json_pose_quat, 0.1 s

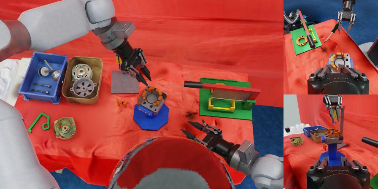R 374 -81 127, 54 77 -33, 82 -57 0, 35. L 488 63 203, -23 -54 -81, -92 39 0, 21. Camera -33 21 1107, 46 5 -89, 12 -99 0
{"right": {"position": [0.374, -0.081, 0.127], "rotation": [0.266, -0.724, -0.378, -0.513], "gripper": 0.035}, "left": {"position": [0.488, 0.063, 0.203], "rotation": [0.258, 0.524, -0.794, 0.172], "gripper": 0.021}}

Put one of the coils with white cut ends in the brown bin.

{"right": {"gripper": 0.034}, "left": {"position": [0.493, 0.060, 0.200], "rotation": [0.259, 0.520, -0.796, 0.171], "gripper": 0.022}}
